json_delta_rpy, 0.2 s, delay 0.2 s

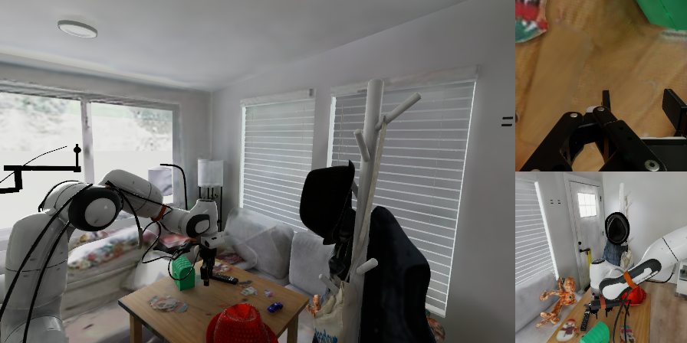R 559 96 52, 3 3 -100, 78 63 4, 55. Camera -38 -744 647, 72 69 -12, 69 -72 3

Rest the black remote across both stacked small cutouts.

{"arm": {"position": {"x": 17.1, "y": 7.4, "z": 0.1}, "rotation": {"roll": 0.1, "pitch": -0.1, "yaw": -2.7}, "grip": 0.62}}
